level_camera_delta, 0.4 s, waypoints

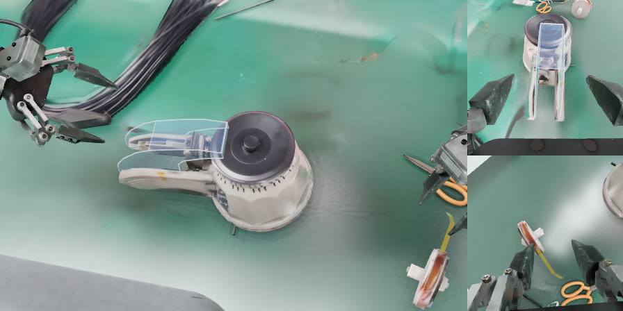R 155 633 232, -38 89 -25, -56 -1 83, 48. L -261 571 378, 78 62 -8, -11 0 -99, 83. Camera 791, -14 88 46, 99 15 0

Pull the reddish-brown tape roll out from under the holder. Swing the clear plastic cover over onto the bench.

R507521493505444493494 L501499499500500500499
